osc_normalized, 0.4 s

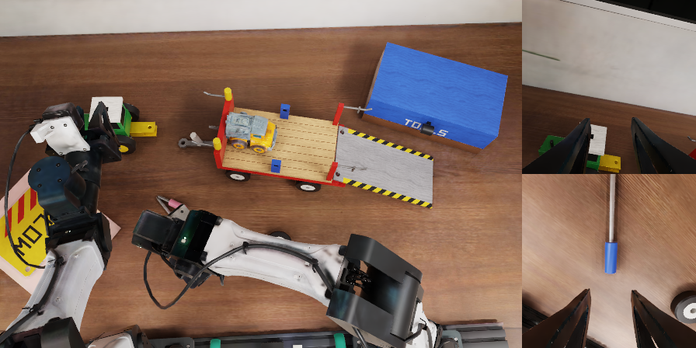R 174 123 75, 11 7 -99, 63 -77 2, 39. L 404 305 241, 100 3 -8, 4 -98 20, 39. Camera 23 28 898, 36 -2 -93, -4 -100 0

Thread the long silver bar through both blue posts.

[0.002, 0.002, 0.002, 0.004, 0.006, 0.000, 0.20, 0.000, 0.000, 0.000, 0.000, 0.000, 0.000, 0.20]
